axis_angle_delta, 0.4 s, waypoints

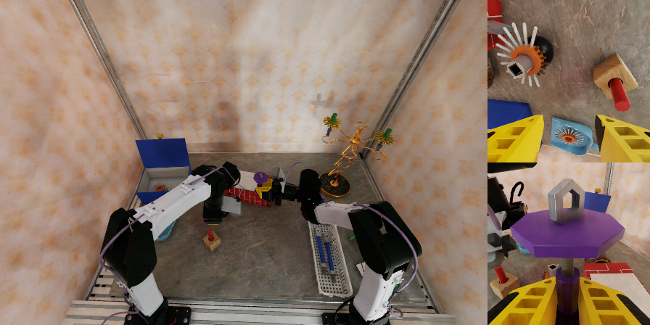R 385 -10 196, 25 97 -8, 97 -25 0, 16. L 307 156 144, 17 14 -98, -98 -4 -18, 46. Camera -86 24 823, 69 3 -72, 4 -100 -1

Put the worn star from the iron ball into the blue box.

right position: 0.0 0.0 0.0; rotation: -0.37 0.93 0.04 0.1; gripper: 0.0
left position: 2.4 -0.7 0.0; rotation: -0.39 -0.05 0.92 22.3; gripper: 5.2
